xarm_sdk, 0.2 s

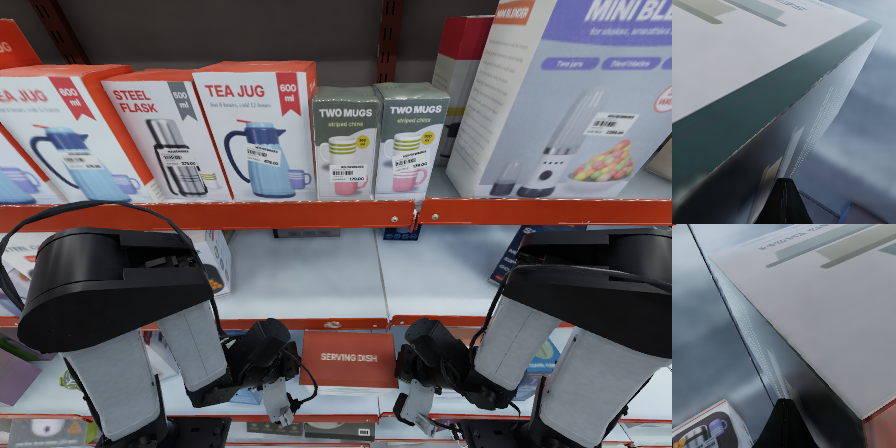R 156 -127 253, 36 40 -84, 16 86 48, 0. L 163 109 258, 40 -44 -80, -13 84 -53, 0. Camera -76 12 883, 77 1 -64, 1 -100 -1
right.set_servo_cartesian([155.7, -126.8, 252.8, 150.4, 14.0, 161.4])
right.set_gripper_position(0)
left.set_servo_cartesian([163.2, 109.4, 258.3, -146.7, 16.2, -160.8])
left.set_gripper_position(0)

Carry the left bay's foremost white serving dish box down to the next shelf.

right.set_servo_cartesian([190.8, -87.0, 264.9, 138.8, 10.9, 158.3])
left.set_servo_cartesian([192.8, 68.6, 267.3, -136.9, 12.8, -159.6])
